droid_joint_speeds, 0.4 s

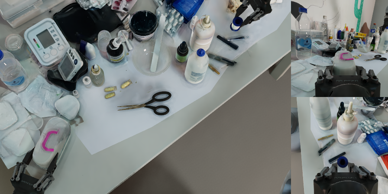R joints -147 -43 57 49 57 28 -62, 507 -473 87, 1 38 -93, 100 0 1, 28. L joints 93 -54 -31 -92 -31 -10 44, 410 182 62, 65 -74 -19, -73 -67 11, 62. Camera 101 34 1262, 26 -13 -96, -44 -90 0

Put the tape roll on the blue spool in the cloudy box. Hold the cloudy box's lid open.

[0.46, 0.24, -0.19, 0.76, -0.30, -0.23, 0.23, 1.00, -0.08, 0.03, -0.01, 0.07, -0.35, 0.36, 0.18, 0.80]
